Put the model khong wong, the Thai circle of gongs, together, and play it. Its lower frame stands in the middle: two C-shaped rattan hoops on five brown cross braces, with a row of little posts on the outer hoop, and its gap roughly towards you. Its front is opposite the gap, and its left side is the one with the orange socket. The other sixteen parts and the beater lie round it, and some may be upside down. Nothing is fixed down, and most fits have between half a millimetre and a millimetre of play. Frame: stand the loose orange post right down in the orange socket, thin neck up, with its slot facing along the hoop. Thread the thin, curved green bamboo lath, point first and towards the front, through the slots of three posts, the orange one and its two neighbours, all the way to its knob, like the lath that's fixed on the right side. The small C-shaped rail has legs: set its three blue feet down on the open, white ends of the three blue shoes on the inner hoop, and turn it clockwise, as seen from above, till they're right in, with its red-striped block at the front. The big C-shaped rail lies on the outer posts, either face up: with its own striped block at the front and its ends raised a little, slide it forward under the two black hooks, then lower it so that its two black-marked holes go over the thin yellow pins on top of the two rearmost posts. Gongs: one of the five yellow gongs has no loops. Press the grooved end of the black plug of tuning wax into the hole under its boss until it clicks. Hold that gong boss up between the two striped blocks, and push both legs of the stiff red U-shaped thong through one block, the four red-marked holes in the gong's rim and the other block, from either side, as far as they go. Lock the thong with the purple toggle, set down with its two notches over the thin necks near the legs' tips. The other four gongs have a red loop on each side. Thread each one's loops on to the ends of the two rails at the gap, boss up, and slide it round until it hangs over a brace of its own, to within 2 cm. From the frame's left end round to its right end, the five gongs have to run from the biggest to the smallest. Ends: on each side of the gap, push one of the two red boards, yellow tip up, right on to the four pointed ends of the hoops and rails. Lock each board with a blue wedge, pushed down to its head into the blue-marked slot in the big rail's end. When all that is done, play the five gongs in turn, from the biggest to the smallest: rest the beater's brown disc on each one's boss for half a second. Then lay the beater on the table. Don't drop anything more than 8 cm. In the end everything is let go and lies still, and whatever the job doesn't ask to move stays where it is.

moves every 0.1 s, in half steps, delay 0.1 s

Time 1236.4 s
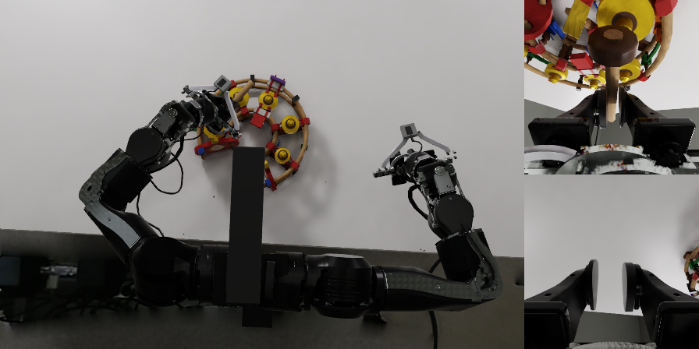C581 R577856319492589546402501481025e597797248 L485859349552575540428514568013e422821290

L504498508
L506496508
L506496506
L506496506
L504498506
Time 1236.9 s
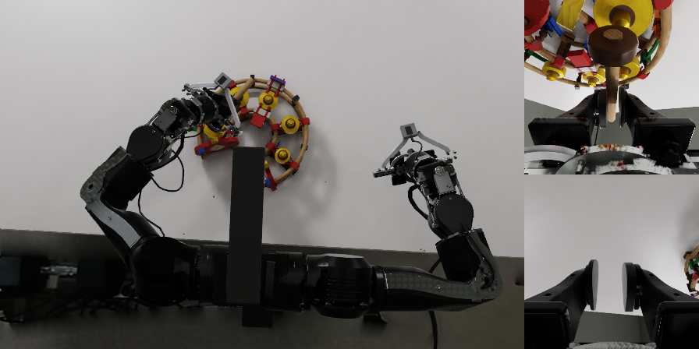C581 R577856319492589546402501481025e597797248 L485859351552575540428514568013e423820290

L504498506
L504498506
L506498506
L506500508
L506500506
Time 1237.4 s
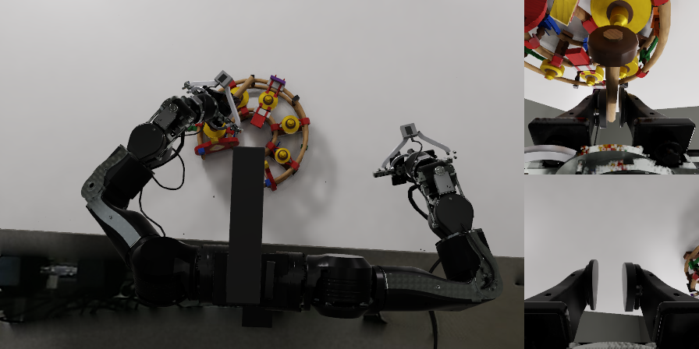C581 R577856319492589546402501481025e597797248 L485859352553575540428514568013e423820291

L504498504
L504498502
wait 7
L500504498
L500506498500502500490
L500510498
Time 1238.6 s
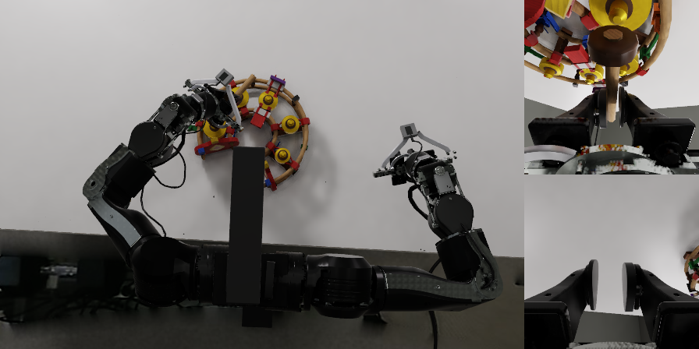C581 R577856319492589546402501481025e597797248 L486859352553575540429514569013e424820292

L500510498
L502510496
L502510496
L500512496
L500510496
